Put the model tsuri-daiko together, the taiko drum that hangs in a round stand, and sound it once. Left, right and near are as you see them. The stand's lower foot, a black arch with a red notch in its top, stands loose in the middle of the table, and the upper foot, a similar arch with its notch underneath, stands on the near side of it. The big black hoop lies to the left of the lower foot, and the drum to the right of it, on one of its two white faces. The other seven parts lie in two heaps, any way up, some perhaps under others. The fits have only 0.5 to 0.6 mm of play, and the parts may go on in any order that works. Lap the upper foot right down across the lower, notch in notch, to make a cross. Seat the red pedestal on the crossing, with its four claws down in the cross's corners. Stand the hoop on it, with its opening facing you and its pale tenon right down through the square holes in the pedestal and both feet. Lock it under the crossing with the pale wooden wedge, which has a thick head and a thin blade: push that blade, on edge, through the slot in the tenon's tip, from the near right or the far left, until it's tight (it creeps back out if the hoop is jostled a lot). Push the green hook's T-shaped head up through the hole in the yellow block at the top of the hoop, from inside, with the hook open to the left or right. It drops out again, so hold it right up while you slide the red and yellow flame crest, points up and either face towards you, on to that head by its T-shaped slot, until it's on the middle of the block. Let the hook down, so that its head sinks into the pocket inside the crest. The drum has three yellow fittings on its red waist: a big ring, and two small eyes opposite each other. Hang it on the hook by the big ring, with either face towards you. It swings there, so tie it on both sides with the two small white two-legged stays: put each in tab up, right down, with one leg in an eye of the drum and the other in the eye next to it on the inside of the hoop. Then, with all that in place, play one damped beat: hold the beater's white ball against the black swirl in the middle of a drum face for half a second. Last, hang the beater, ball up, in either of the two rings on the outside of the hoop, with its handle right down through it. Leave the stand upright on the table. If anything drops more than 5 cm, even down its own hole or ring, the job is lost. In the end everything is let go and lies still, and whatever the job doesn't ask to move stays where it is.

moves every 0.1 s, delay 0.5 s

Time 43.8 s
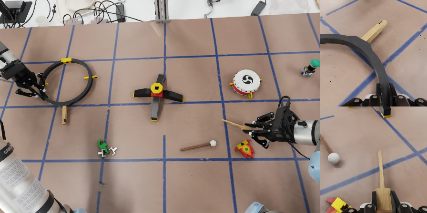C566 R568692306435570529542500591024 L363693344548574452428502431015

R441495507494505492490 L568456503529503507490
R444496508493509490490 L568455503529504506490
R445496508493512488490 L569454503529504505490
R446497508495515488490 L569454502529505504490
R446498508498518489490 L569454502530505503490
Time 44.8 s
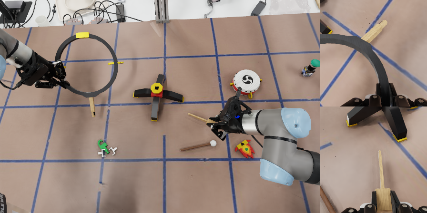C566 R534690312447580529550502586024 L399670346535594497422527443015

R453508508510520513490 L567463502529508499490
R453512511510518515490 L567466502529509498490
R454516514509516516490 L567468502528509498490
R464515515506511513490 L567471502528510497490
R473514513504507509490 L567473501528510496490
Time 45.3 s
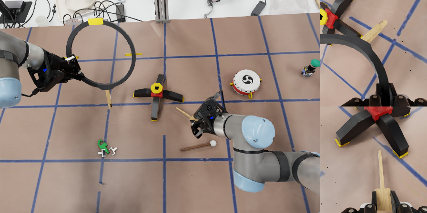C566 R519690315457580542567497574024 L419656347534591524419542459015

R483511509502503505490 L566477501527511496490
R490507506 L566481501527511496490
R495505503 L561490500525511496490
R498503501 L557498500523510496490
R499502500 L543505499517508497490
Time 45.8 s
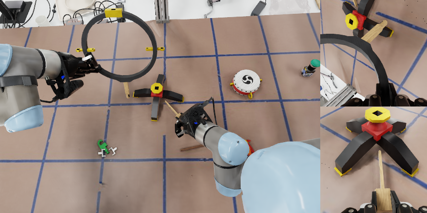C566 R505693319456569558579500561024 L439646348539579547417553481015

L531510499512506497490
L519510498507503498490
L511509498503502499490
L506507498
L503505499
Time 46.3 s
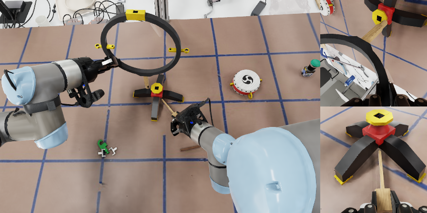C566 R502695321455567559580502559024 L457640349548562562419558505015

L502504499
L502503499
L501503499
L501502499
hold
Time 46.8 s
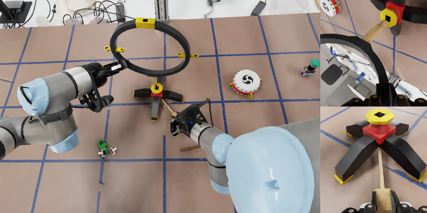C566 R502695321455567559580502559024 L463642349552556565420559513015

hold
hold
hold
L500501500
L500502500
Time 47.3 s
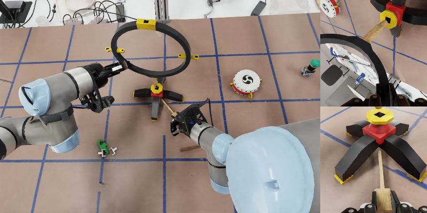C566 R502695321455567559580502559024 L464643349552556564420559513015

L499505500
L499508500501499499490
L499509500
L499510500
L499510500
L499510500
L499512500
L499513500
L499515500
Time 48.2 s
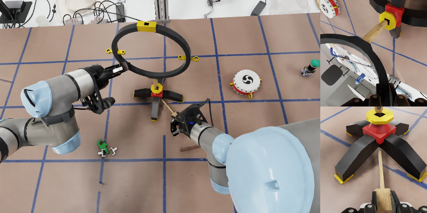C566 R502695321455567559580502559024 L464645348552555565421559513015

L499515500
L499516500
L499516501
L499516501
L499516501
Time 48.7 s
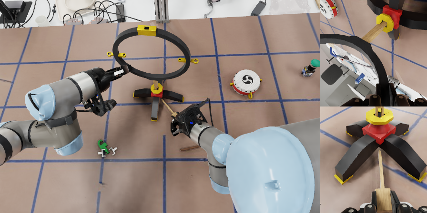C566 R502695321455567559580502559024 L464648348552555565421560513015

L499516500
L499516500
L499516500
L499516500
L499516501
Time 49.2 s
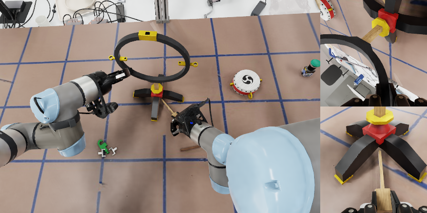C566 R502695321455567559580502559024 L464653348552555565421560513015

L499516501
L499516501
L499516501
L499516500
L499516500
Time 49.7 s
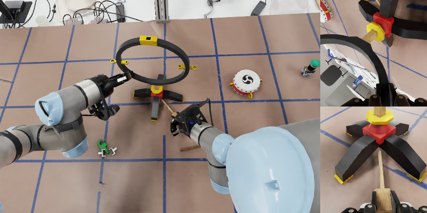C566 R502695321455567559580502559024 L464657348552555565421560513015

L499514500
L499512500
L499508501
L499505501
L499503501
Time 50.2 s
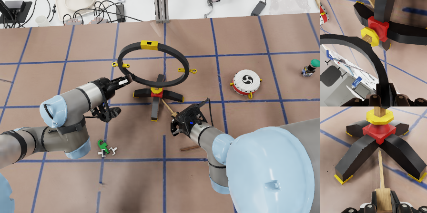C566 R502695321455567559580502559024 L464662348552555565421560513015

hold
hold
hold
hold
hold
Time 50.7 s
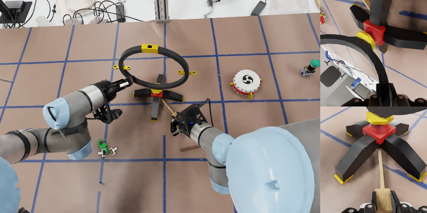C566 R502695321455567559580502559024 L464665348552555565421560513015

R499501501 L499499500500500500523
R497501503 L499499500500500500523
R495502506 L500499500500500500523
R493503508 L500500500500500500523
R492504509 L500499499500500500514
R491503509
R492502509 L497496496
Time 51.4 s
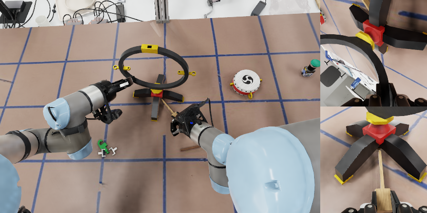C566 R502695321455567559580502559023 L464666348552555565421560513015

R493501509 L495494492
R493501508 L490489486
R493501508 L487485481
R492501508 L484485477499501502500
R492501509 L484487475499502504500
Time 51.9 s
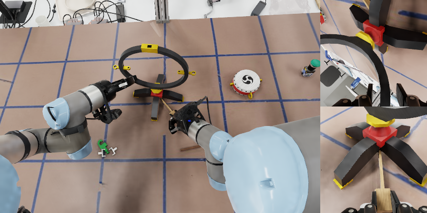C566 R500696324455567559580502559023 L463665348552555565421560513038

R491501510 L484496469497505511500
R490501511 L484505464496507518500
R490501511 L484514458494511527500
R490501511 L483520453492514533500
R492501510 L484524449490518538500
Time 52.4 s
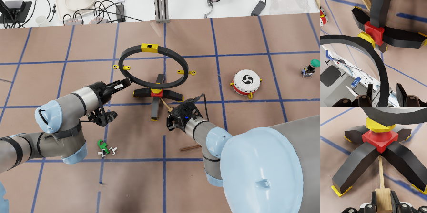C566 R498696326455567559580502559023 L460662344552555565421559513038

R493501508 L483526446489521540500
R496501505 L483527444488525542500
R497501503 L482527443488527542500
R498501501 L482527444487530543500
L482525445487532543500
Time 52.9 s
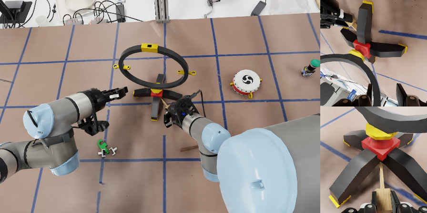C566 R496696330455567559581502559023 L455663334544568559411542518038

L482525446486534542500
L482524447486535541500
L482523449485536540500
L483522450485537539500
L483521452484537539500
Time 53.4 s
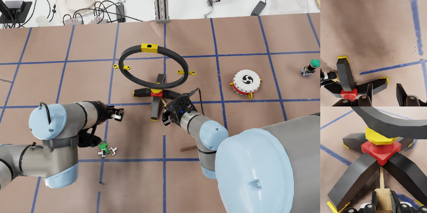C566 R494696331455567559580502559023 L449672317522588541408505538038

L484521453483538538500
L484521454483538538500
L484521455482539537500
L486518461484534532500
L488516466486529528500
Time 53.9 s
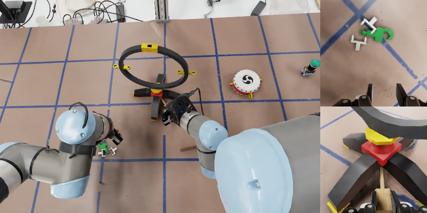C566 R494696332455567559581502559023 L443680300490597524436475573038

L492511476490520519500
L495507485494513512500
L497505491497507507500
L498503495498504503500
L499503497
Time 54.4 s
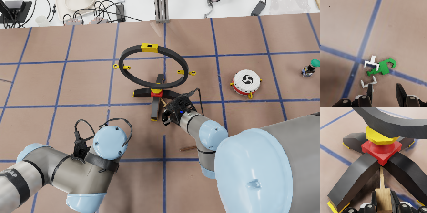C566 R494696331455567559581502559023 L438685288464592518475472593038

L500502498
hold
hold
hold
hold
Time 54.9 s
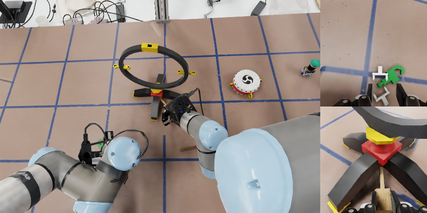C566 R494696331455567559580502559024 L437687284455587518491476597038

hold
R501499500500500500514 L497503501
R501499500500500500508 L493506502
R501499500500500500508 L486514503501500499500
R500499501500500500508 L480520504502500499500
R501499501500500500507 L478524504
R501499501 L478526504
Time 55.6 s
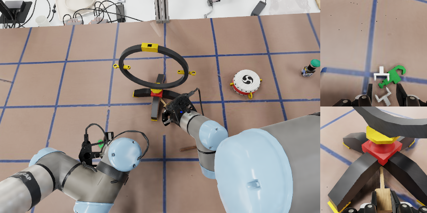C566 R494696331455567559580502559024 L437687283455587518492476597038

R504500497 L482523504
R507502493 L486520504
R511504487 L490515503
R513505483 L493510502
R512504484 L496506501
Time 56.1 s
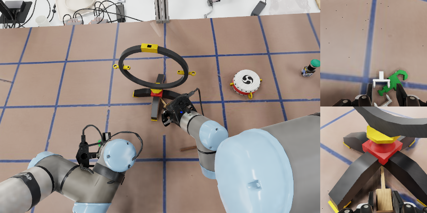C566 R494696331455567559580502560031 L433692284455587519492475597038

R511504486 L497503501
R507503490500500500468 L499502500
R504502494500500500468 L499501500
R502502496500500500468 L499500500500500499462
R501501498 L499500500500500499462
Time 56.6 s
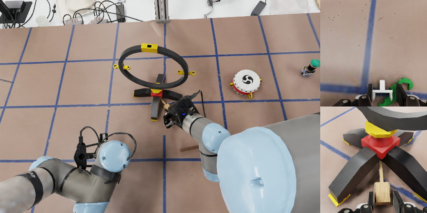C566 R497696329455567559580502559032 L429697285456587519492475596038

R500501499500500500478 L500500500500500499462
R500501499500500500493
R499501500 L500497501501500500470
R499501501 L500496501501500500470
R498501502 L500490501500500500470
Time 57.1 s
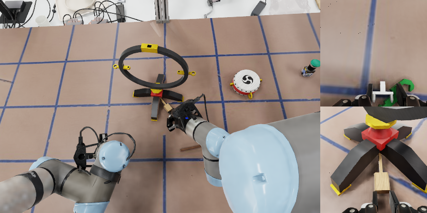C566 R499697326455567559580502559014 L428698285456588519492475596038

R497500504 L500485500
R496499505 L500483500
R496499505 L500483501
R496499505 L500487501
R496498505 L500491501
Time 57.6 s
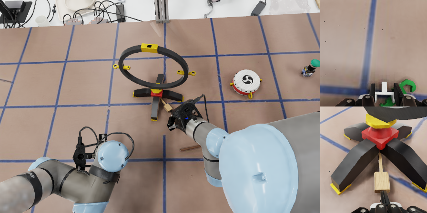C566 R499697326455567559580502559000 L428698285456588520492474596030

R496498505 L501495501
R496497505 L501497501
R496497505
R496497504
R497497504
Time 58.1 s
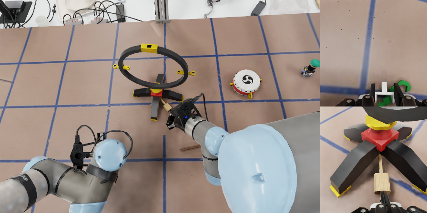C566 R498697327455567559580502559000 L428694285456588519492475596030

R497497503
R498497503
R498497502
R499497502
R499498501
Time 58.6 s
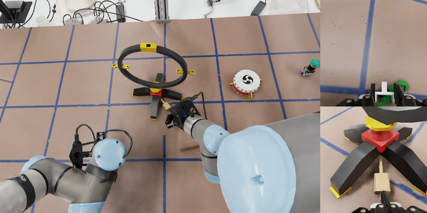C566 R497697328455567559580502559000 L428693285456588519492475596030

hold
hold
hold
hold
hold
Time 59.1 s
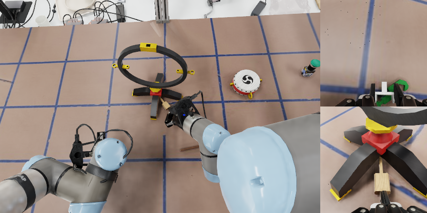C566 R496696329455567559580502559000 L428692285456588519492475596030

R501500499
R502500497
R507497492 L500500500
R511494486 L501500501
R518491481498501498500 L505496510496498502490
R524489477497502496500 L510493518492496504490
R532491475493504491540 L517492530487494506490
R539493474489506486540 L522492539483492508490
R544494473485506483540 L526497547481491510490
R547496473483506481540 L529503552480491511490
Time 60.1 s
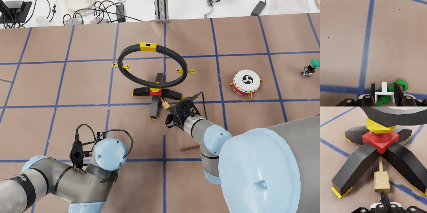C566 R497695327455567559580502559000 L428692285456588519492475596030

R549496473481506481540 L530510552483492510490
R549496472480505481531 L529517551486494509490
R550496472479504482517 L523520539491496506490
R551495472478504482516 L517522528494497504490
R552495472476502483509 L510518517497499502490
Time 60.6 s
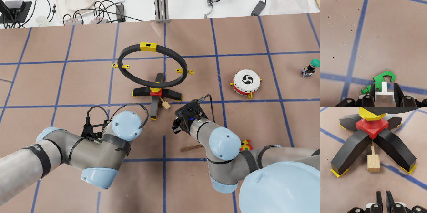C566 R507693320464576555583499556018 L433691294450586504487488598030

R552494471475502484500 L506513510
R555494469473501486500 L503508505
R556493468472500488500 L502504503
R562492465474499490500 L502502502500500500514
R566492463477499493500 L501501501500500500506
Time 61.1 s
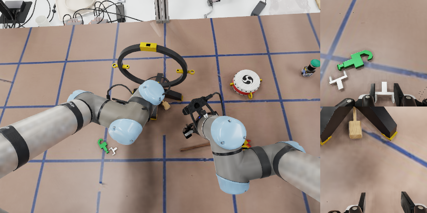C566 R521692312483591538585494552055 L441696307443581490481500598030

R570491462484499495500 L501500501500500500506
R573491461490499497500 L501500500500500500506
R573492460494500499500 L503496501
R572493460497500500500 L506492501
R561494466 L510486502
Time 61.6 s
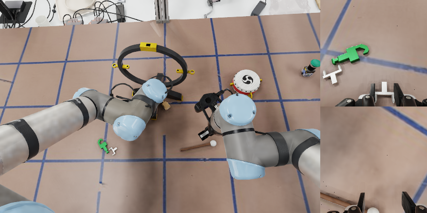C566 R538690302496599512585497553056 L442698309442581489481500598030

R550495472 L513481502
R533497481 L510480499496503495500
R520499488 L505481496492507491500
R511500493 L498484491486512485500
R505500496 L491487487482516481500
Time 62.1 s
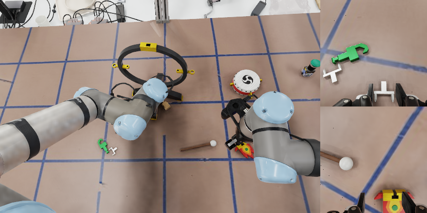C566 R559687291499600501584500554056 L443698309442581489481501598036

R502501498 L486490483481520477500
R501501498 L483491482481522474500
L482492481483524473500
L482492481485526472500
L482492481488527471500
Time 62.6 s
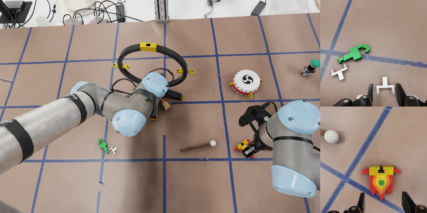C566 R569686285499600500584501554056 L445693309447583486487508599036

L482493481491527471500
L482493481494528471500
L482493482496528471500
L483493482499529472500
L483493482502529473500
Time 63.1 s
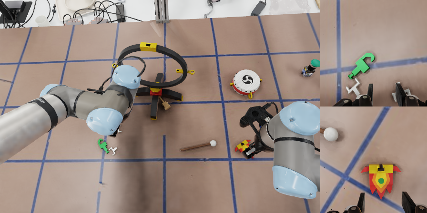C566 R570686284499600500584501554056 L440690304465591479514527595036

L483493482505530474500
L483493483507530475500
L485494485508526478500
L487494487508522482500
L491496491506515487500
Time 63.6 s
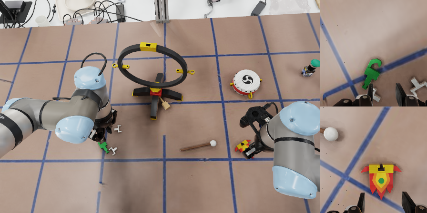C566 R570686284499600500584501554056 L435688298488597478549525584036

L494497494504510492500
L497498496502505496500
L498499498501503498500
hold
hold
